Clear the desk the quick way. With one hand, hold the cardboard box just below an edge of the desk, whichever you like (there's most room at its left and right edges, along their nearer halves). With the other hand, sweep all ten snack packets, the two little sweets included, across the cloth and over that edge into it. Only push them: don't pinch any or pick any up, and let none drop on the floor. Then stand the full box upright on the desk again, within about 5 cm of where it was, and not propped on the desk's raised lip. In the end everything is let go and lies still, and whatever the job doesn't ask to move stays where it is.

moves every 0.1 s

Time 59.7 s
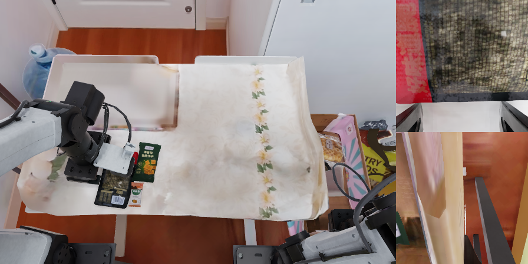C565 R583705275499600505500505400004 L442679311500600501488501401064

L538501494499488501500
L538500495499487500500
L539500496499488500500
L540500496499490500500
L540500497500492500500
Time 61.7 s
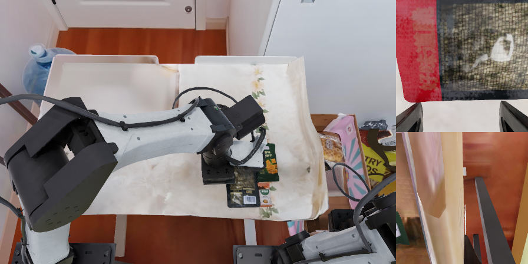C565 R583705275499600505500505400004 L515678311516599502503502400064

L542499499498499489500
L543499498499499490500
L543499498499499490500
L543499498499499490500
L542500499498499490500
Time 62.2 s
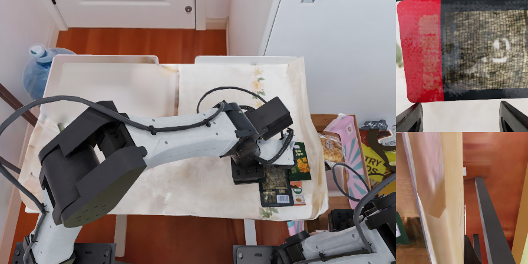C565 R583705275499600505500505400004 L534678311531595503503502400065

L541500499498499490500
L541500499498499490500
L542500499498499490500
L542500499498499490500
L541499499499499490500
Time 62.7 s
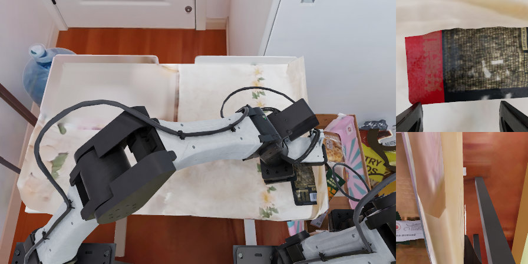C565 R583705275499600505500505400004 L553678312545589504504502400065

L538500499499500491500
L533500499499500492500
L527500499499500494500
L516500499498499496500
L514501499498499497500
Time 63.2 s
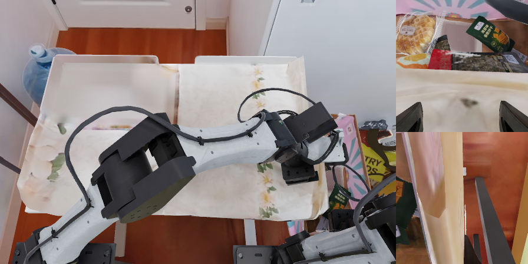C565 R583705275499600505500505400004 L565678312553585503505501400065

L513500500499500497500
L514500500500500496500
L512500500500500497500
L510500499499500497500
L510499500
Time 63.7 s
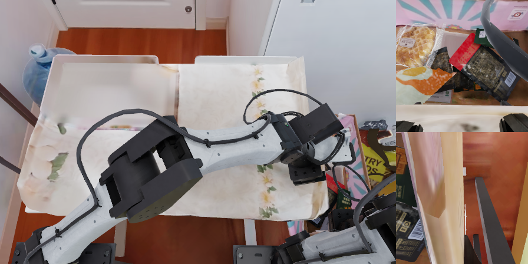C565 R583705275499600505500505400004 L570679312556583503505500400065

L510498500500500497500
L510498500
L507499500
L504499500
L502499500
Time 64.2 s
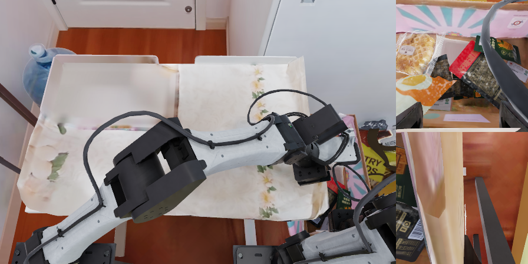C565 R583705275499600505500505400004 L572679312558581503505500400065

L501498500
L501498501
L501499501
L501498500
L501498500
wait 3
L501499500
hold
R509501500 L495485500
R519502499 L490471500
R527502500 L485458500
R525501500 L477450501501499498500
R519500500 L470447501501499497500
R512498499 L458461501500497500500
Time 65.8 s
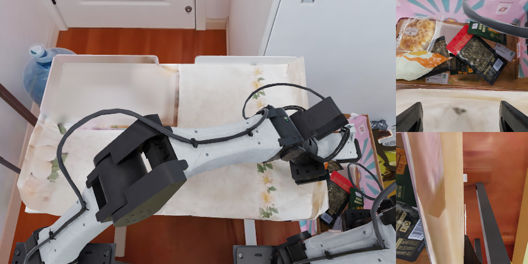C565 R591705275499600506499506400004 L566668310557582502505499400065

R510497499 L450476503500496503500
R511496500 L447486504499496505500
R512492501 L447487503500495505500
R511489501 L446485503500496504500
R511486501 L447484503501496504500
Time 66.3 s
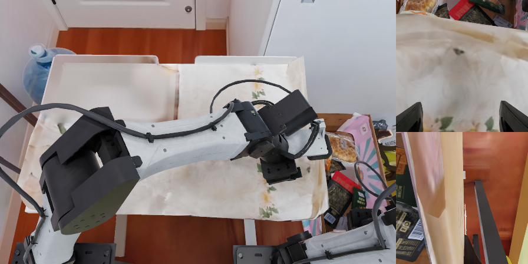C565 R592703275496600505499504400004 L549664309552585503510497401065

R512474501 L446484504501496504500
R513462502502499496497 L446487503501496505500
R516455504502499494497 L446488502501496505500
R515455504502499494497 L446489502502496505500
R514456504502500495497 L445490502502496505500
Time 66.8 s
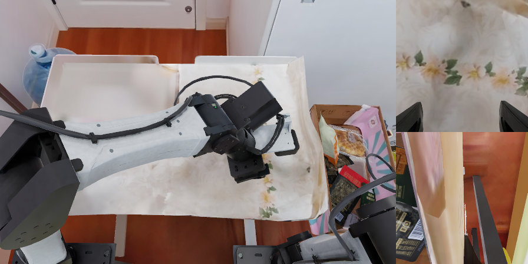C565 R593689275495600504499504400004 L531660309547588503515496401065

R512456503502499495497 L445490502502496505500
R511454503502499495497 L445491502502496505500
R512452503502500495497 L445492501502496505500
R513451503502500494497 L445493500502496506500
R512451504502499494497 L444494499501496506500
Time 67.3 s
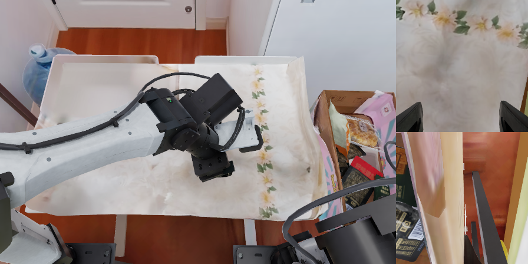C565 R592672275494600504499504400004 L512656308542591505521495402065

R511450504502499494497 L445495500501497506500
R510450504502500495497 L445495499501497506500
R507457507502499495497 L446496498502497505500
R503463509502499495497 L446496497502497505500
R499468510502499495497 L446496497501498506500
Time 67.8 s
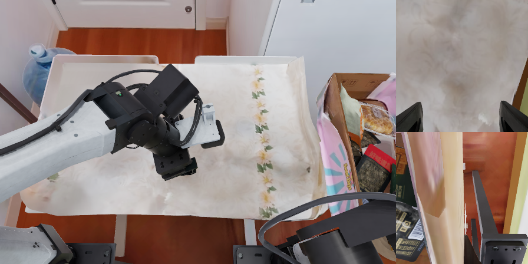C565 R592656275495600504500504400004 L494653308536593506528496404065

R492476513502494496497 L446497496501498506500
R487483515502490495497 L447499495501498506500
R483488516502488496497 L447499494501498506500
R480492516502488497497 L448499494501499506500
R478496516501488499497 L447499494500499507500
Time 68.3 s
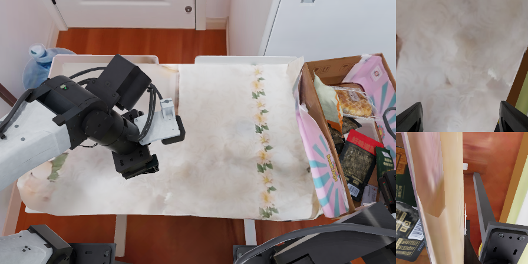C565 R587651281498600505514506401004 L477650308531595507533496406065

R477499515500489500497 L448500493500499507500
R477500515500490501497 L449500493500500506500
R477500515500491500497 L449500493500500506500
R478499515500491500497 L450501492500500507500
R479499516500491500497 L451501491500501507500
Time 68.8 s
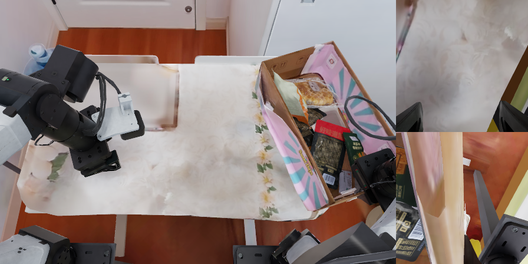C565 R577651289497600505535505406004 L456647308524597507540497408065

R480499517500491500497 L450500490500501507500
R481499518500491500497 L451499491500501506500
R481498520500491500497 L452498491501502506500
R481498522500491500497 L452496492501502506500
R484498523500492500497 L457494493502503506500
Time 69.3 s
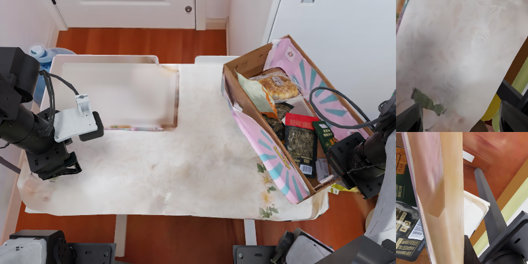C565 R569652296495600503549505413004 L439647306519598505545496411065

R481496526501490499497 L472494496503504505500
R477494530503488498497 L486496497503505504500
R473493534504485498497 L493497496502504503500
R472494535503485499497 L494497496501502502500
R474495533503487499497 L495497496
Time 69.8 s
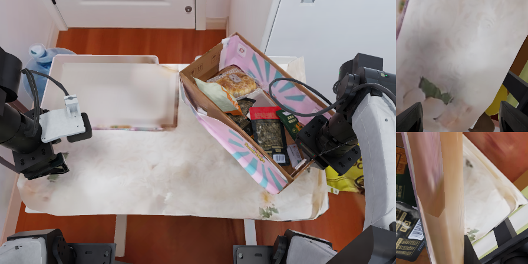C565 R556653306494600500569504428004 L433646306516599506542499409065

R473496533503487499497 L495497496
R471495533503486499497 L495497496
R472495532503487499497 L495498496
R471496533504488499497 L495498496
R470496534504489499497 L495498496
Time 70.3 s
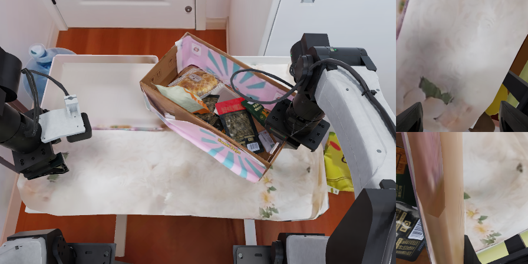C565 R543653316494600499583504445004 L433646306516599506542499409065

R471496533504490499497 L495498496
R470497533504490499497 L495498496
R469498534504490499497 L496498497
R467498535504489499497 L497498498
R466498535504489500497 L498499498
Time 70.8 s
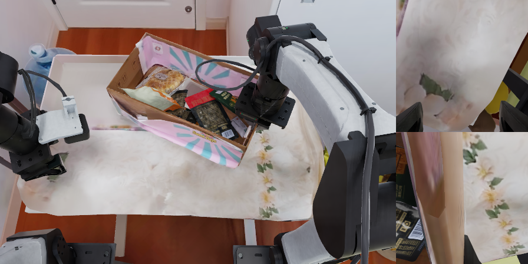C565 R530655327494600498591504460004 L432645306515599506542500409065

R465498535504489500497
R465499534505489500497
R464499534505488500497
R464499533504486500497
R466499531504486500497
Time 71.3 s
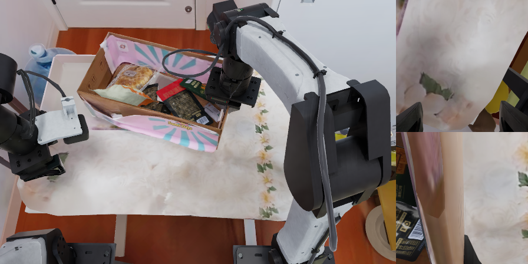C565 R516657339494600498597505474004 L432645306515599507542500409065

R466499530503486500497
R465499529503485500497
R464500531503485500497
R464500530503485500497
R467500528503486500497
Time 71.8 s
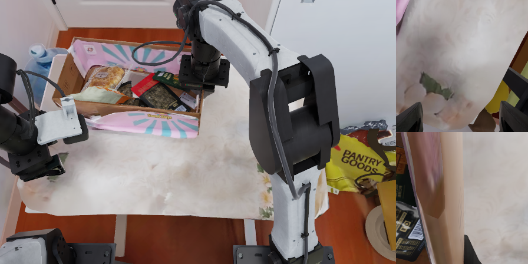C565 R502659350495600497600505492004 L432645306515599507542500409065

R476499521504489500497
R482499517503490500497
R484498516503490500497
R485504516503492500497
R487508513503494500497
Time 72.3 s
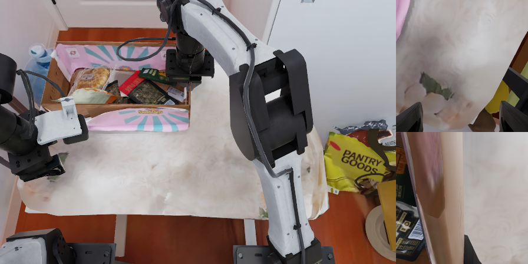C565 R495661355495600497600505502004 L432645306515599507542500409065

R491507508502496499497
R493506508503497499497
R495504508504498500497
R496505508504498500497
R499508504502498499497
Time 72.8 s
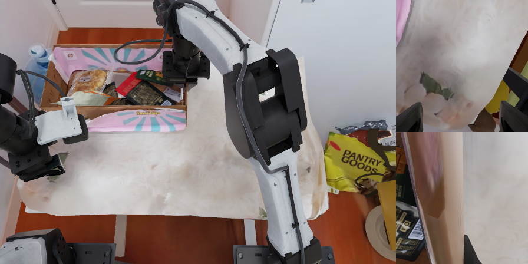C565 R493664357494600499600506503004 L432645306515599507542500409065

R501508500
R500509500
R499509501500498497497
R499508501500498497497
R499508501
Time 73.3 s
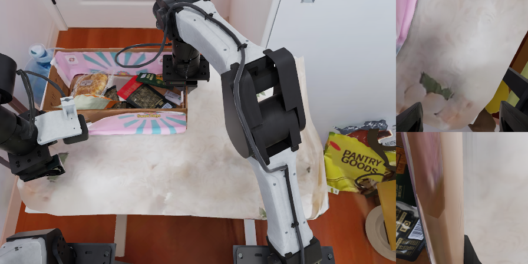C565 R493666356495600498600505504004 L432645306515599507542500409065

R499505502
R500503502
R500503502
R500503502
R500503502
R500503502
R500503502
R500503502
R500502502
R500502502
R500502502
R500502502
R500502502
R500502502
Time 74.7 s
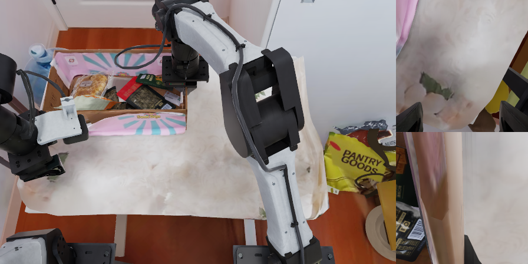C565 R493667356495600498600505504004 L432645306515599507542500409065

R500501502
R501501502
R502501501
R502501501
R502500501
R502501501501500499527
R502501501501500499527
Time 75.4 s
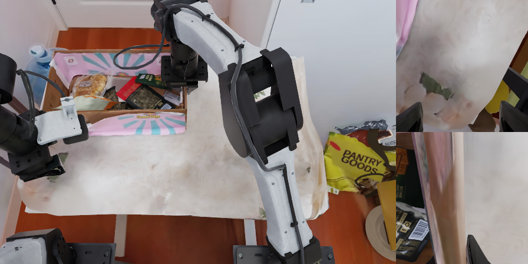C565 R492667357495600498600505505021 L432645306515599507542500409065

R503501500500500499517
R505501500
R506501501
R507501501500501497500
R508482500503502497500
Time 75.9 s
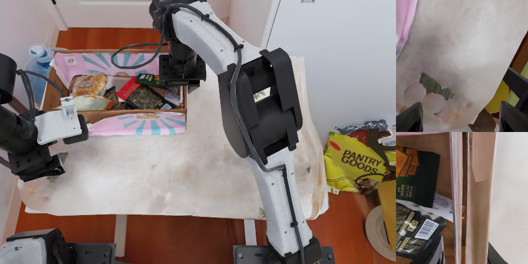C565 R491666357493600499600507506029 L432645306515599507542500409065

R508462500505502497500
R510443496509502497539
R510430494513502498539
R516427485515503496518
R519430478516504495500
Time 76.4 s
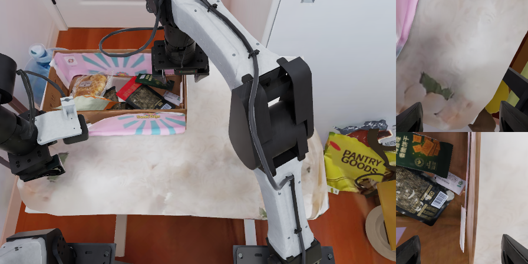C565 R490647353493599507599507510068 L432645306515599507542500409065

R520452482512505495500
R520475487506505494500
R519496494502506493500
R517505496500506493500
R516504497500505494500
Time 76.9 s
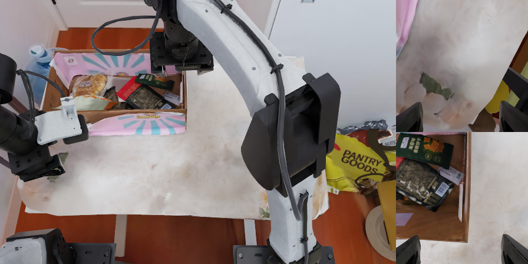C565 R492637349493599515599505510068 L432645306515599507542500409065

R514501497500505495500
R514501498500505495500
R514501498501505495500
R514501498501505495500
R514501498501505495500
R514500498501505495500
R514500498501505495500
R513500498501505495500
R513500498501505495500
R513500498500505495500
R513500498500504495500
R513500498501504495500
R513500499501504496500
R513500499501504496500
R513500499501504496500
R513500499501504496500
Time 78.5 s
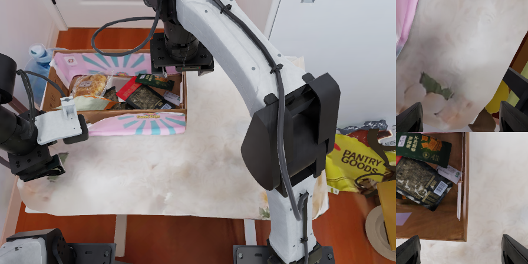C565 R492637349495599514599504509068 L432645306515599507542500409065

R513500499501504496500
R511499499501504496500
R508497500502503498500
R506496499501503499500
R504496499
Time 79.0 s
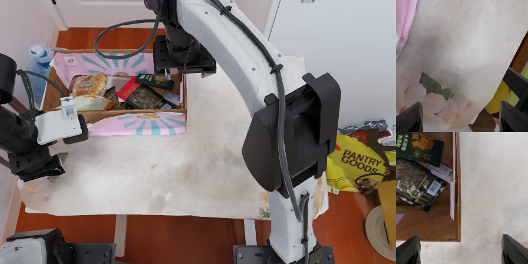C565 R494638349498599514600501507068 L432645306515599507542500409065

R503496500
R503496500
R503497500
